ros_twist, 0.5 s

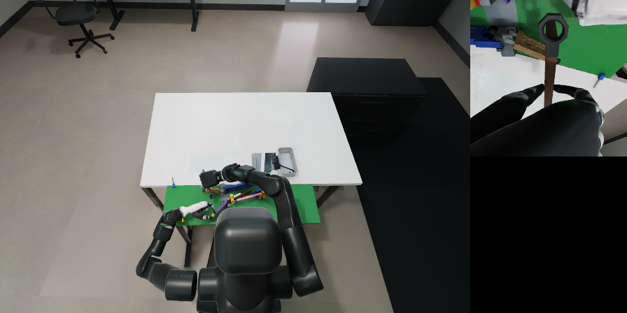R 480 150 154, 38 19 -91, -33 94 5, 11, tips 3 95 165, 2 129 183, -10 96 122, -27 101 119, -48 106 117. L 340 125 70, -42 -77 -48, 85 -52 9, 20, tips -4 104 163, -3 145 171, 7 110 114, 24 113 115, 42 111 114. Camera -88 40 1249, 56 -3 -83, -4 -100 1

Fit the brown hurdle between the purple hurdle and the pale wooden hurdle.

right_twist: {linear: {x: 0.000, y: 0.000, z: 0.000}, angular: {x: 0.00, y: 0.00, z: 0.00}}
right_gripper: {position: 0.000}
right_thumb: {thumb_x: 0.000, thumb_y: 0.000, thumb_z: 0.000}
right_index: {index_x: 0.000, index_y: 0.000, index_z: 0.000}
right_middle: {middle_x: 0.000, middle_y: 0.000, middle_z: 0.000}
right_ring: {ring_x: 0.000, ring_y: 0.000, ring_z: 0.000}
right_little: {little_x: 0.000, little_y: 0.000, little_z: 0.000}
left_twist: {linear: {x: -0.001, y: -0.002, z: -0.003}, angular: {x: 0.00, y: 0.00, z: 0.00}}
left_gripper: {position: 0.000}
left_thumb: {thumb_x: 0.000, thumb_y: 0.004, thumb_z: -0.001}
left_index: {index_x: 0.000, index_y: -0.004, index_z: -0.001}
left_middle: {middle_x: 0.000, middle_y: 0.000, middle_z: 0.000}
left_ring: {ring_x: 0.000, ring_y: 0.000, ring_z: 0.000}
left_little: {little_x: 0.000, little_y: 0.000, little_z: 0.000}
